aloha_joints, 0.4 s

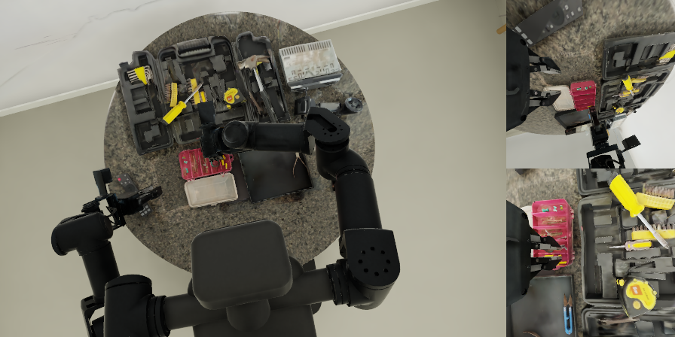R joints -57 -11 94 -75 -142 19 -71, 360 46 71, 0 1 -100, 0 -100 -1, 14. L joints 22 22 21 -122 22 87 -48, 260 266 105, 27 -65 -71, -14 -76 64, 38. Camera 194 -41 1270, 7 -2 -100, -18 -98 0
[0.389, 0.379, 0.359, -2.136, 0.389, 1.515, -0.834, 0.36, -0.995, -0.199, 1.649, -1.316, -2.482, 0.335, -1.235, 0.13]

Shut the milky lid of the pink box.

[0.332, 0.451, 0.251, -1.995, 0.581, 1.560, -0.733, 0.36, -1.000, -0.199, 1.657, -1.317, -2.489, 0.330, -1.232, 0.13]
